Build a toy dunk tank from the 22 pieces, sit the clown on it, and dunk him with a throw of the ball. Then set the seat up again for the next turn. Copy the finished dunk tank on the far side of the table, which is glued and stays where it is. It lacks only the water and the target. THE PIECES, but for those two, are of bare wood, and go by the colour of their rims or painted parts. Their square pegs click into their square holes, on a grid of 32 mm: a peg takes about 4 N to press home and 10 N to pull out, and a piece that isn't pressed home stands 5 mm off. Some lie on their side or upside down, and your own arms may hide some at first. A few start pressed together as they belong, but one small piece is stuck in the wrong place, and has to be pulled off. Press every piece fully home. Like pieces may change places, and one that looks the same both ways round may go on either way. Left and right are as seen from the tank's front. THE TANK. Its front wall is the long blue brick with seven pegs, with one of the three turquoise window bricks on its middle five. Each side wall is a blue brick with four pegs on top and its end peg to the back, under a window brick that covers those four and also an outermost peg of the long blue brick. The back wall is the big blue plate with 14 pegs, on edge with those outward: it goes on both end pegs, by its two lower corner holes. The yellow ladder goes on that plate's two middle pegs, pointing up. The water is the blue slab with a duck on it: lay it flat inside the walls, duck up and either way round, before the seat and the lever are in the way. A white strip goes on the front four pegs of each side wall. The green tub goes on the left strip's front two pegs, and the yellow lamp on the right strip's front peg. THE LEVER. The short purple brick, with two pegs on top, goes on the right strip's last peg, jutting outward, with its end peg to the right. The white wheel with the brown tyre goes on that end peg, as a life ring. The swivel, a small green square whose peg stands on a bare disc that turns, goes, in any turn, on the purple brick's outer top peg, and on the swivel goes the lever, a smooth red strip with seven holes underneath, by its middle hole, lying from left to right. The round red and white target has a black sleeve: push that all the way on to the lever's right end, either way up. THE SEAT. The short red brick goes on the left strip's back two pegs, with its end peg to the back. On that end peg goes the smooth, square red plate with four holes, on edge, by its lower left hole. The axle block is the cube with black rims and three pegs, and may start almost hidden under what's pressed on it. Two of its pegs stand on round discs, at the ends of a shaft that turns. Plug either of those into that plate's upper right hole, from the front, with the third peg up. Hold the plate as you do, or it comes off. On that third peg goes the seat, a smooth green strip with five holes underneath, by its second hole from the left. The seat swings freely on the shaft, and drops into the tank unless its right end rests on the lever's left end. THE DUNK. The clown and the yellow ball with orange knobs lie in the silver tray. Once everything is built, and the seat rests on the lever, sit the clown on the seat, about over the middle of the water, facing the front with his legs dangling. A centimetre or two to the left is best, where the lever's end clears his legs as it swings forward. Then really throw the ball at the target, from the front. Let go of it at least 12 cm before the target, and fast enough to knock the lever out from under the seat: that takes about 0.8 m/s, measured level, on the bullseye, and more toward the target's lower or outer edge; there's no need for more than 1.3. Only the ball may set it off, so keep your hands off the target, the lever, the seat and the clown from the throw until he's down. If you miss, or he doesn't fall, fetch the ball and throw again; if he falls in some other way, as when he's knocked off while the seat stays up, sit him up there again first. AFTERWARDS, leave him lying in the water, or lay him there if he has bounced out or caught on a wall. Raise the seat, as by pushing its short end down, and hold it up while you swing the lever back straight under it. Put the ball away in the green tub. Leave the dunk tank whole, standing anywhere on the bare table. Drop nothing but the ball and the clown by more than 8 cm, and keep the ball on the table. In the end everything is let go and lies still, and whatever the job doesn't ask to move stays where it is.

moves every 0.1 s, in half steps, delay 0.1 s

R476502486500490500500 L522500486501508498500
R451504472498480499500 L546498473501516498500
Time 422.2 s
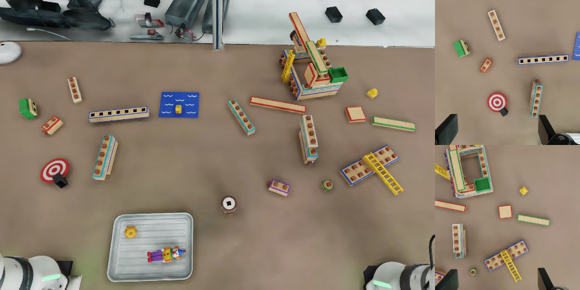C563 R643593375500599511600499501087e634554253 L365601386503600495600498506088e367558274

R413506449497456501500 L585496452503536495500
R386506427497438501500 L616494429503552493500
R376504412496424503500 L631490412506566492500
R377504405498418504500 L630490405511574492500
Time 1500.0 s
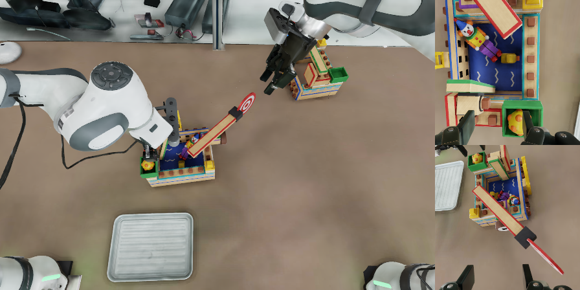C563 R535654372457587477487520597057e610566281 L457680339499599512513512402056e382555260

R434574508538418485500 L577490588543498507460
R429578508534420485500 L551524565528498507460
R425580508529424485500 L528546547516496503460
R429580508524436487500 L513540528510496503473
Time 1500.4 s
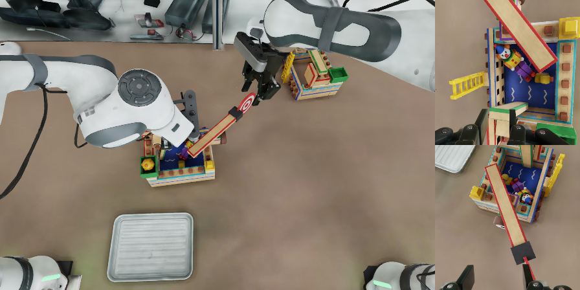C563 R524665370471593479450505586057e603571284 L467677348496595530512530405022e388557262

R435580511519448489500 L504524520508498502484
R456568512512466493500 L498506517508498502493
R476558513507480495500 L497496516509498500500
R492534516506488496500 L495494515509498500500
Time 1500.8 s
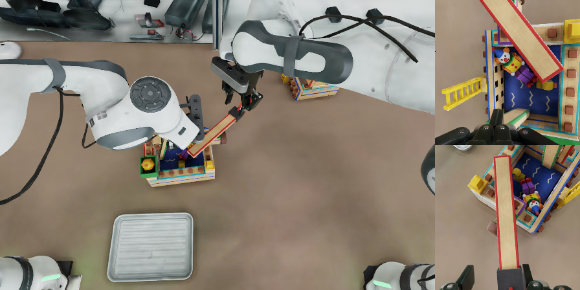C563 R515676368480596480431501573057e596578288 L468682349495595530512531406000e392558264

R501516516504492495500 L495496515509498500500
R503502512504494495500 L494496513507496499500
R501498512504494497500 L494496513507496499500
R502498510504494497500 L494496513507496499500
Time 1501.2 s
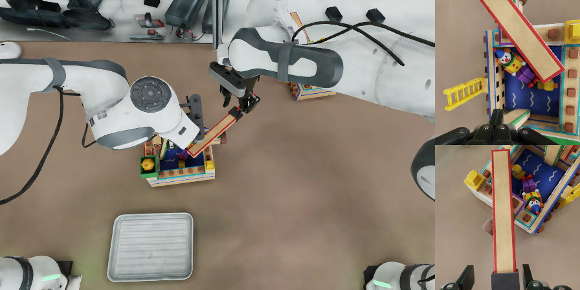C563 R514679369480596480430500572057e594580289 L468681350495595531512531406000e392558264

R503500508504494497500 L494496513507498499500
R503502508504494497500 L494496513507498499500
R503502508504494497500 L494496513507498499500
R503502508504494497500 L494496513507498499500
R505502509504494497500 L494496513507498499500
R505502509504494497500 L493498510506498501500
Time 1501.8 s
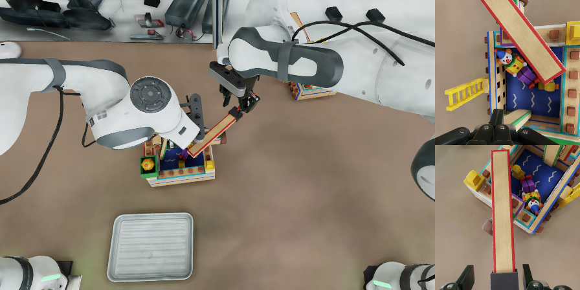C563 R514679369480596480430500571057e594580289 L469681350496595532512532406000e392558264

R503502508 L492500507
R503500508 L494500504
R503500508 L495502502
R501502507 L495502502
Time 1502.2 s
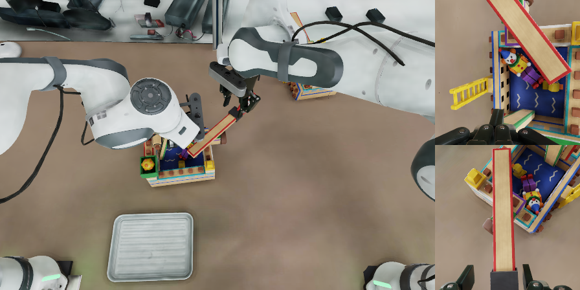C563 R514679369481596481429500570057e594580289 L468681351495594533512534407000e392558264

R502502505 L495502502
R502502505 L496502500
R502502505 L496502500
R500502504 L496502500
R500502504 L496502500
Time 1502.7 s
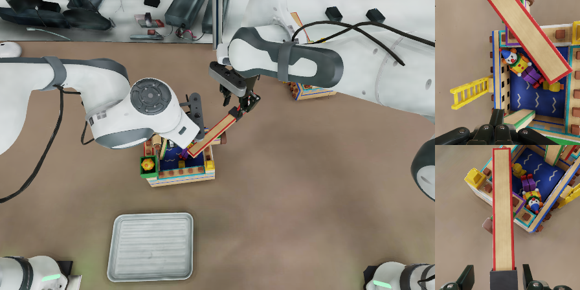C563 R514679370481596481429500570057e594580289 L468681351495594534512534407000e392558264

R500502504 L496502500
R502502505 L496502498
R502502505 L496502498
R501504503 L497502496
R501504503 L497502496
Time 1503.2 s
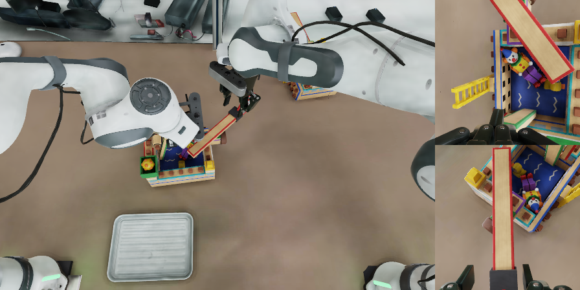C563 R514679370481596481429500570057e594580289 L468681352495594534513534407000e392558265

R501504503 L497502496
R501504503 L499514497
R501502503 L499526497
L499536497
L501544498
L500546500
L502546501
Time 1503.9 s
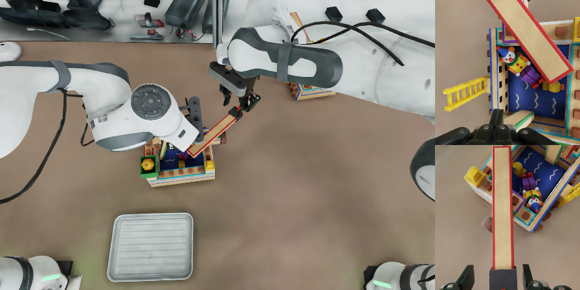C563 R514679370481597481428500570057e594580289 L468685351495594534513534407000e394559265

L496522500
L488498501
L482478500
L477468498
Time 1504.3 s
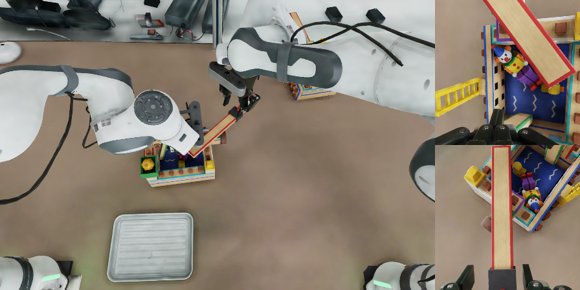C563 R514679370482597482428499570057e594580289 L467689351495594534513534407000e396560267

L472460493
L468458489
L462460486
L459462483
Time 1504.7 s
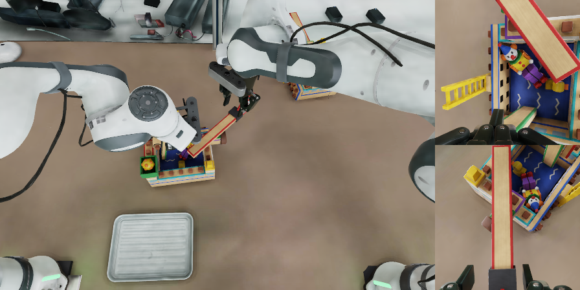C563 R514679370482597482428500569057e594580289 L466686353495594535514535407000e393559266

L459466483
L461470484
L463474484
L468478484
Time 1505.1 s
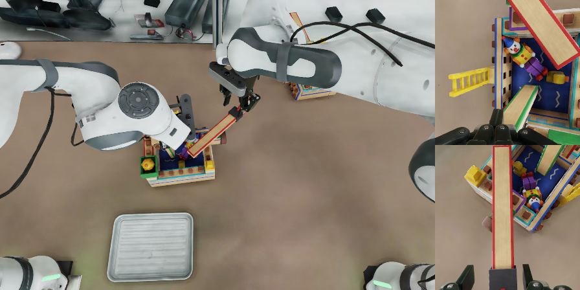C563 R514679370482597481428500569057e594580289 L462683352496594535515535408000e390558264

L474482485
L480484486
L482486487
L483486490
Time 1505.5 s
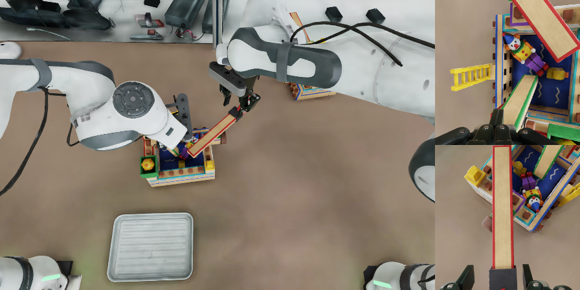C563 R514679370482597481428500569057e594580289 L461682352496594535515535408000e388557263

L483486490
L484486488
L484486488
L483486490
L483486490
L483486490
L483486490
L484486488
L486488489
L489490490
L493494492
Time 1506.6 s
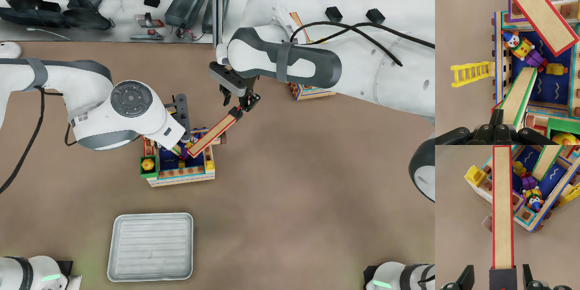C563 R514679370482597481428500569057e594580289 L459681351495594534513535407000e387557263

L494498495
L495498496
L497498496
L497498496
L497498496
L497498496
L497498496
L497498496
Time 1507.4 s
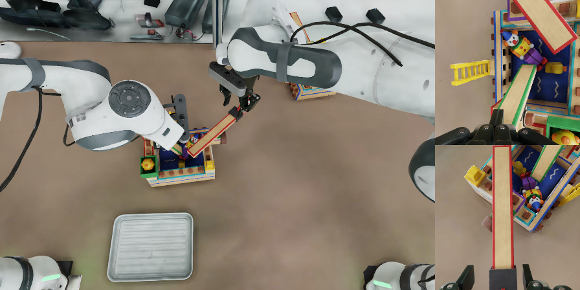C563 R514679370482597481428500569057e594580289 L459680351495594534513535407000e386556262

L497498496
L499498497
hold
hold
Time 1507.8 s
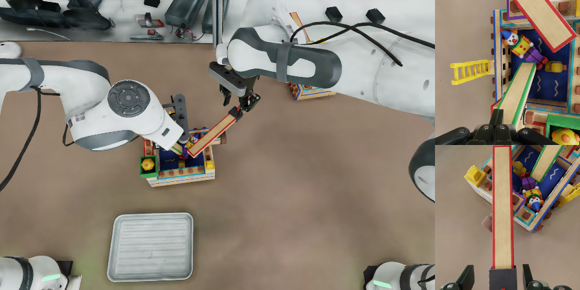C563 R514679370482597481428500569057e594580289 L459680350495594534512535407000e386556262

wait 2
L497500496
L493498497
L488498497
L487496496
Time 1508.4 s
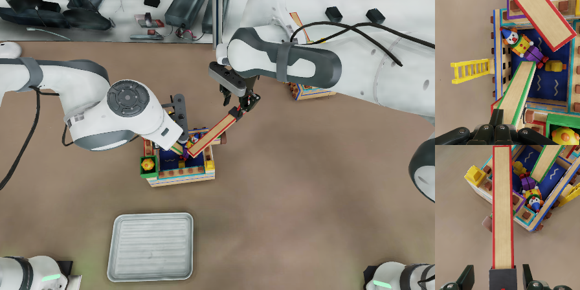C563 R514679370482597481428500569057e594580289 L458680350495594534512535407000e385556262

L487496496
L487496496
L490496497
L494498499
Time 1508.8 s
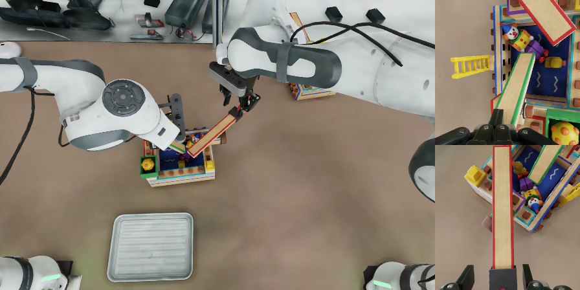C563 R514679370482597481428500569057e594580289 L456679350495594534512534407000e384556261

hold
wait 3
R495524497
R488546497501502498500
R484566492 L489498499
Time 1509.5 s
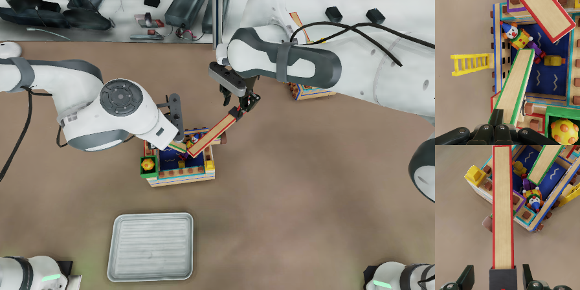C563 R514680370482597481428500569057e594580289 L456679350495594534513534407000e383555261

R479578492 L478496496
R480572490 L467496495
R485560490 L459498493
R490536493 L456504494
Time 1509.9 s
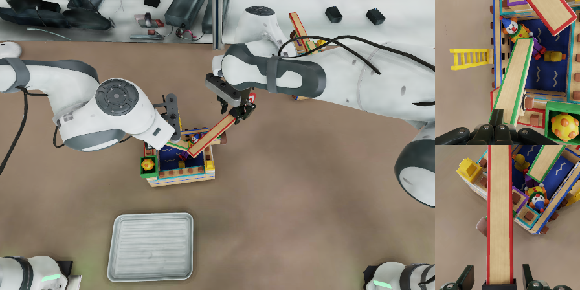C563 R512690369484597481428501569057e591584291 L453679349494594533513533407000e381555260

R493518497 L458508495
R495506497 L462514495
R495500497 L469516496
R495500497 L479512497
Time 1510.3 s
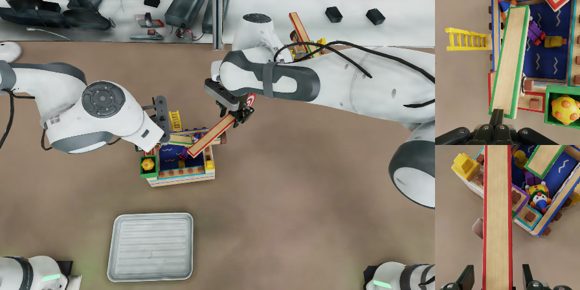C563 R512693368484597481428502569057e590585291 L446681348494594533513533407000e378554259

R495502497 L485512499
R495500497 L488510501
R496500498 L490510502
R495500497 L495508502
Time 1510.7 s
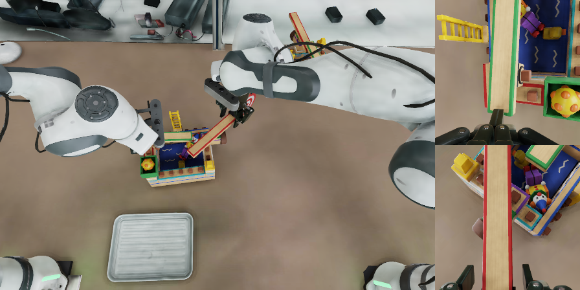C563 R512693368484597481428502569057e590585291 L442683348494594532512533406000e377554259

R495500497 L495508502
R496502498 L495510502
R495500497 L494512504
R495500497 L496508505
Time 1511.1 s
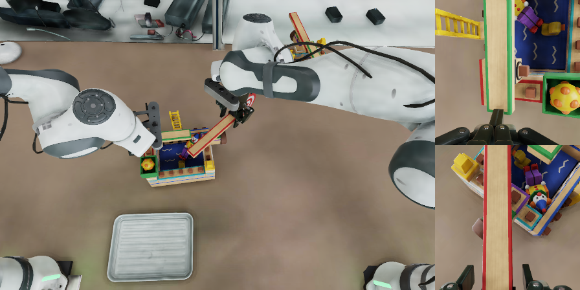C563 R512693368484597481428502569057e590585291 L441685347494594532511533406000e377554259

R495502497 L500506504
R496500498 L504502506504496497500
R496500498 L505500507504496497500
R495502497 L505500507504496495500
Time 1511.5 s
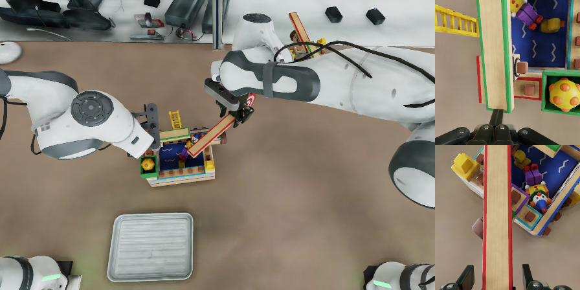C563 R512693368484597481428502569057e590585291 L440686347494594532511533406000e376554259

R495500497 L505500507504496495500
R495500497 L505500507504496497500
R496502498 L505500507
R496502498 L505500507
R495500497 L505500507
R495500497 L505500507
R496502498 L505500507
R495502497 L505500504
R495502497 L505500504
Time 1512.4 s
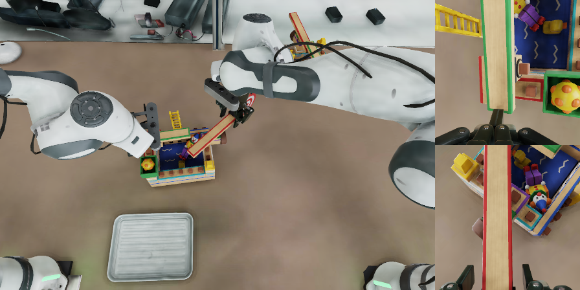C563 R512693368484597481428502569057e590585291 L440686347494594533513533407000e376554259

R496500498 L504502502
R495502497
R495502497
R496500498
R496502498
R495502497
R495502497
R496500498
R496502498
R495502497
R495502497501504503460
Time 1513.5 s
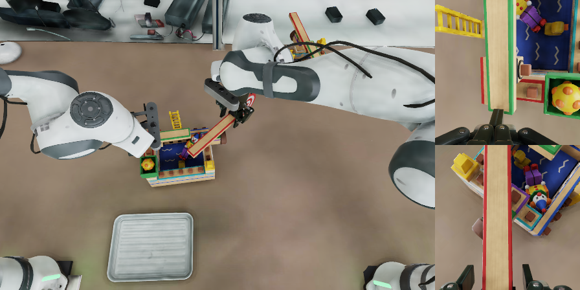C563 R512693368484597481428502569057e590585291 L440685347495594534513534407000e376554259

R496502498501504503460
R496502498501504503460
R495502497501504503461
R495502497501504503468
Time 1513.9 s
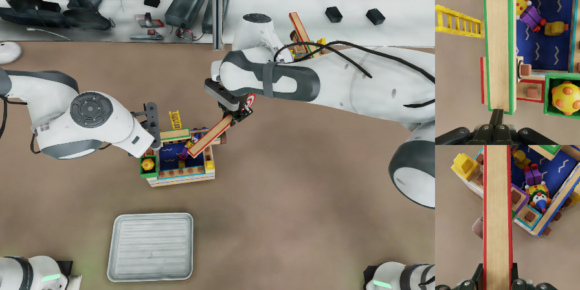C563 R512693368484597481428502569032e590585291 L440685347495594534513534407000e376554259

R495500497501504503468
R495502497501504503468
R496502498
R495502497
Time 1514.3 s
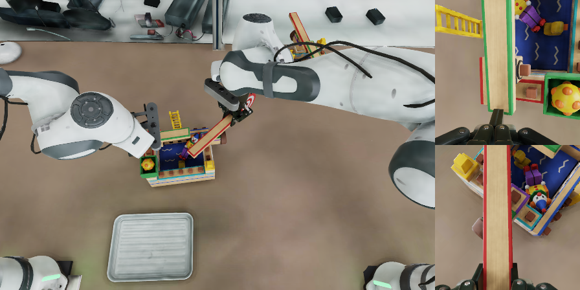C563 R512693368484597481428502569032e590585291 L440686347495594534513534407000e377554259

R495502497
R495502497
R495502497
R495502497
R498502495501508503490
R499500493501514503490
R504500487501528503490
R509500482501540503490
R511500477500552504490
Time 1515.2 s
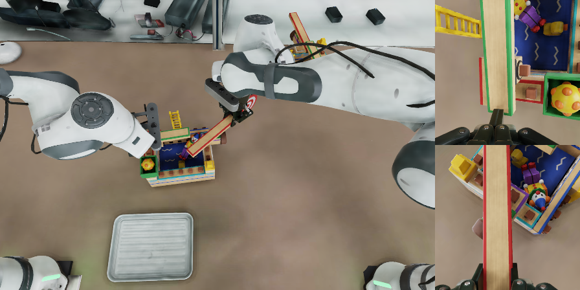C563 R513693368483597482432502573032e591583290 L441686347495594534513534407000e377554259

R511500472500560504490
R511500468502564505490
R509498467503566504490
R506498465503562504490
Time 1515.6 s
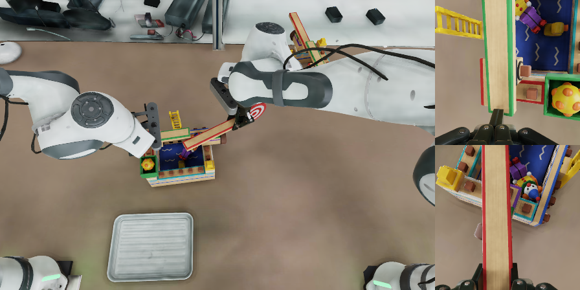C563 R515694365479597488454501589032e593578286 L441686348495594534513534407000e377554259

R503498466501558503490
R500498473500546504490
R497498479500536504490
R495498487500524504490
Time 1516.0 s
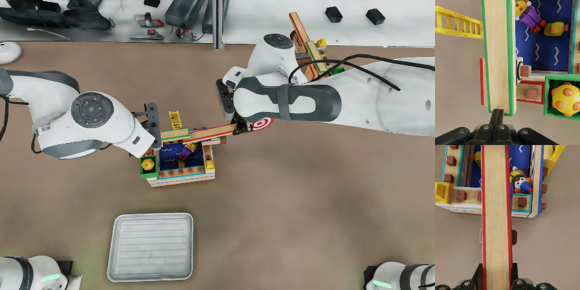C563 R516694361477597494477500597032e595573281 L441686348495594534513534407000e377554259

R495498491498516504490
R494498495498510504490
R494498495498508504490
R493498497498508504490
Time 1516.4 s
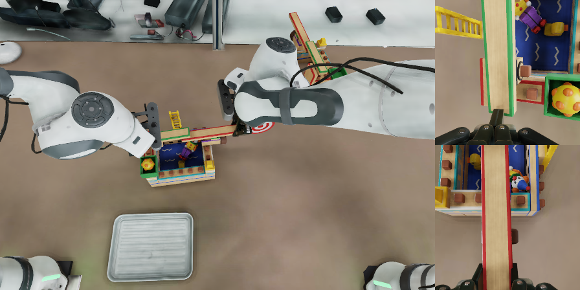C563 R517694360476597496483500599032e595572279 L441686348495594534513534407000e377554259

R493498497498508504490
R493498497498508504490
R493496497501506503490
R493496497501506503490
R493496497501506503490
R493496497
R492496498
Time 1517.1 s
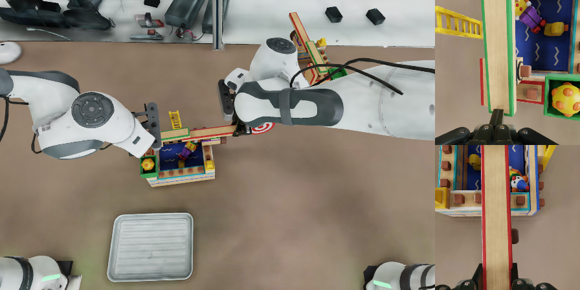C563 R517694360476597496484500599032e595572279 L441686348495594534513534407000e377554259

R492496498
R492496498
R492496498 L500496500
R492496498 L500492500
R494496499 L498490499
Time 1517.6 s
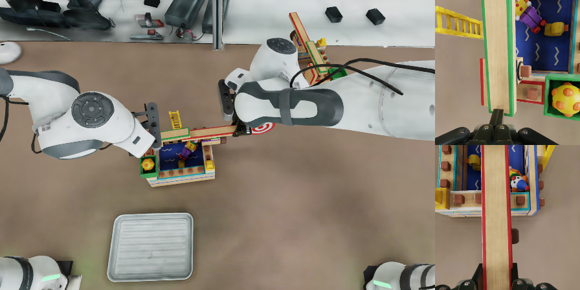C563 R517694360476597496485500599032e595572279 L441686348495594534513534407000e377554259

R494496499 L498488499
R495496497 L499486497
R495496497 L500484496
R495496497499500502525 L498456495
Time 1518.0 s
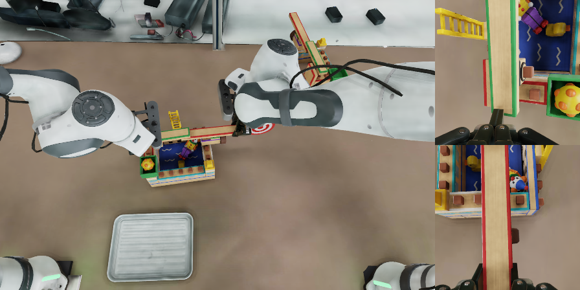C563 R516694360475597497487500599032e595572279 L441685348494594534513534407000e377554259

R495496497499500502525 L499430493
R495496497499500502525 L513402473497486488500
R499498497500498500517 L526384450494472475500
R512478499498498499505 L535388432491456463500
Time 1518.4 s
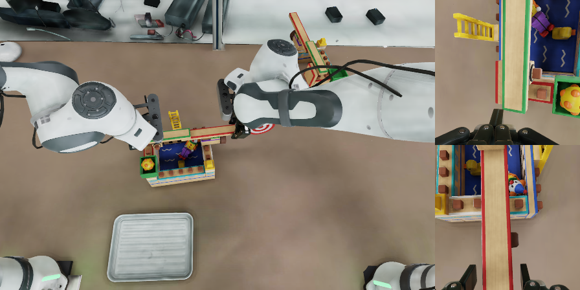C563 R515693359474597497487499599054e595572278 L442678350494594534518535408000e374554257

R519456502 L536400422489444455500
R529418500 L534414421485436453540
R539388497 L531428422481432453540
R549362490497496496500 L528436423480434455540
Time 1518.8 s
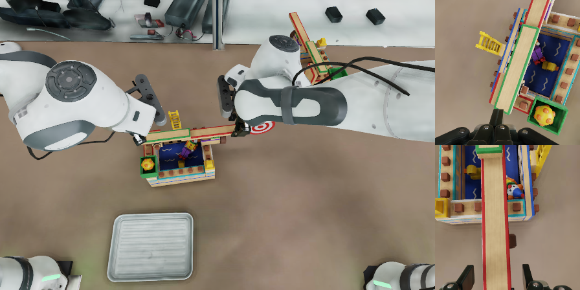C563 R515688360473596498488499599057e597570277 L449664343504595530550525417006e365553251

R558350486498496495500 L529438425479436456540
R561358485499496493530 L527442426479444461540
R561372483498496490530 L525442430481452466540e454508449
R558398486499496488528 L520448436484464474540e460508454
